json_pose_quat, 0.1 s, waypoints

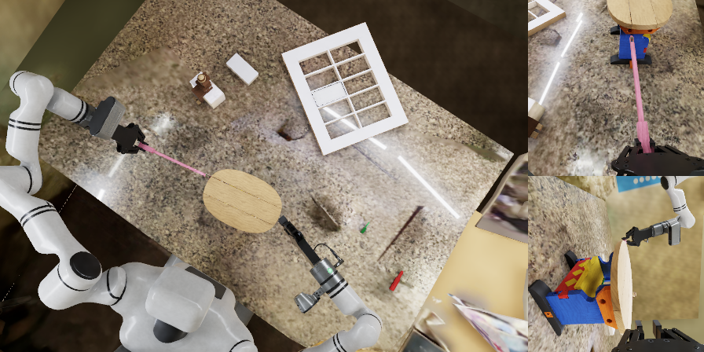R 310 -109 191, 39 90 -20, 17 14 97, 19. L 305 344 126, 3 -49 -87, -100 -7 1, 14. Camera 292 -54 1163, 10 5 -99, 48 -88 1
{"right": {"position": [0.310, -0.109, 0.191], "rotation": [0.095, 0.196, 0.749, 0.626], "gripper": 0.019}, "left": {"position": [0.305, 0.344, 0.126], "rotation": [0.177, 0.707, -0.659, 0.185], "gripper": 0.014}}

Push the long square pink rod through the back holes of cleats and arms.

{"right": {"position": [0.306, -0.116, 0.167], "rotation": [0.134, 0.178, 0.711, 0.668], "gripper": 0.020}, "left": {"position": [0.307, 0.337, 0.126], "rotation": [0.177, 0.705, -0.660, 0.190], "gripper": 0.000}}
